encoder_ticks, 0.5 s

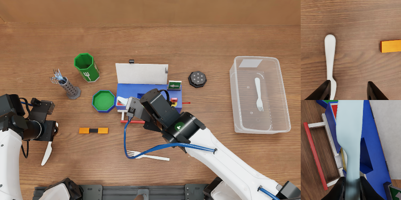R joints 43 77 59 -35 7 -36, 281 -22 170, 51 31 -81, 86 -30 42, 16. L joints 26 71 53 -60 7 31, 220 331 116, 21 -4 -98, -11 -99 2, 40. Camera 53 -32 861, 35 1 -94, -1 -100 -1
2535,2925,2716,1644,2122,1633,16,2345,2857,2647,1368,2133,2404,40

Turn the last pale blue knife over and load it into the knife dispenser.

2586,2969,2699,1713,2299,1551,10,2435,2960,2613,1485,2121,2504,40
